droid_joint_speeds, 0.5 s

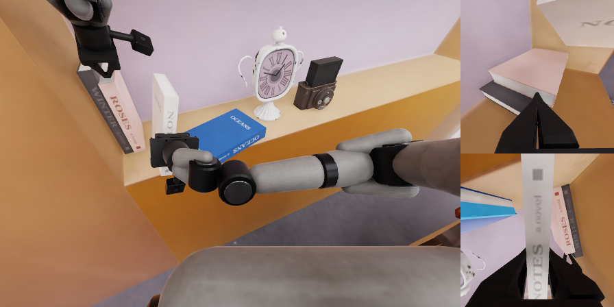R joints -49 14 -86 -119 -117 12 -69, 424 223 124, 84 47 -26, -39 87 30, 29. L joints -119 48 -109 -80 32 40 -52, 523 368 247, 33 34 -88, -83 -34 -45, 0. Torso joints 520. Base. Camera 65 60 434, 70 1 -72, 0 -100 -1

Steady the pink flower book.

[-0.22, -0.38, -0.03, 0.37, 0.11, -0.18, -0.18, 1.00, 0.01, 0.00, 0.00, 0.01, 0.00, 0.00, 0.00, 1.00, 0.000, 0.000, 0.000, 0.000]
